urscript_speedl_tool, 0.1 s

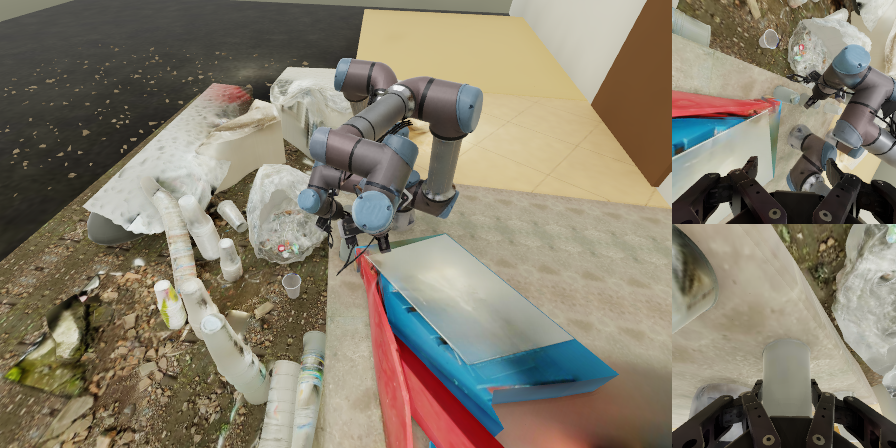R 50 943 1025, 47 71 52, -74 0 67, 63. L 120 649 667, 18 74 64, -24 -60 76, 88. Camera 1171, 0 69 72, 100 0 0

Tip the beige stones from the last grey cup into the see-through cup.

speedl(in_tool([0.000, 0.000, 0.000, 0.00, 0.00, 0.00]), a=5) # right
rq_move(0) # right
speedl(in_tool([0.000, 0.000, 0.000, 0.00, 0.00, 0.00]), a=5) # left
rq_move(0) # left
